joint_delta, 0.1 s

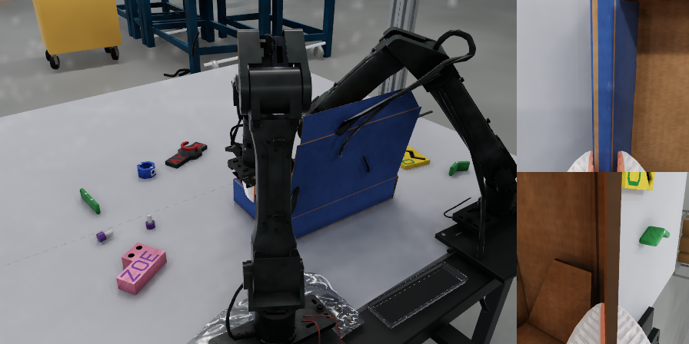R joints 49 128 82 -93 32 66, 221 -180 74, -5 -84 -54, -2 -54 84, 3. L joints -26 106 72 -52 -1 -28, 304 124 63, 7 0 -100, -2 -100 -1, 12. Camera -404 589 625, 71 -48 -51, -56 -83 0

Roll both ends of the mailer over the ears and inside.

R500500500500499498498 L502527475516519512493
